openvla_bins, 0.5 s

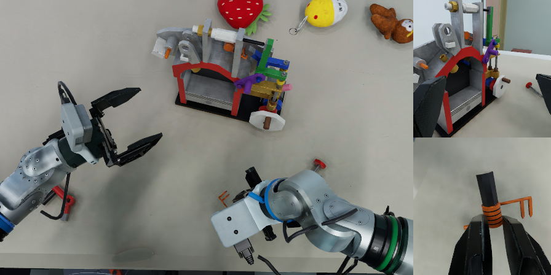R 56 120 594, -39 27 88, -47 -88 6, 16. L -95 -36 533, 88 -46 6, 46 83 -33, 81. Camera 663, 0 -36 -93

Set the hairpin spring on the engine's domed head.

100 93 129 146 92 188 0 128 128 128 128 128 128 255
